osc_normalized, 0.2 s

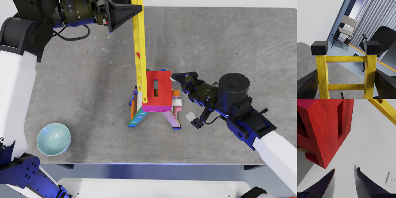R 334 -60 276, 63 69 -34, -2 46 89, 22. L 389 55 489, 28 -95 -11, -84 -30 44, 61. Camera 13 15 839, 41 1 -91, 2 -100 0

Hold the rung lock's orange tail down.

[0.000, 0.000, 0.000, 0.000, 0.000, 0.000, 0.49, -0.140, -0.127, 0.078, -0.011, -0.260, -0.177, 0.54]
